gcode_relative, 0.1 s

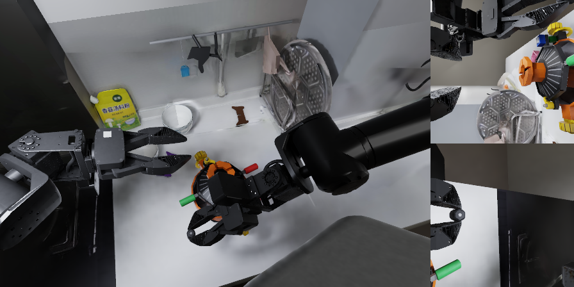R 291 94 189, 1 73 -69, 100 -3 -2, 19. L 418 73 355, 0 -97 -26, 100 0 0, 40. Camera 143 81 766, 54 -15 -83, -26 -97 0

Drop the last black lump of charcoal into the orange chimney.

T1 G91 G1 X12.2 Y-11.3 Z16.7 A0.6 B-0.3 C0.5 S0.3
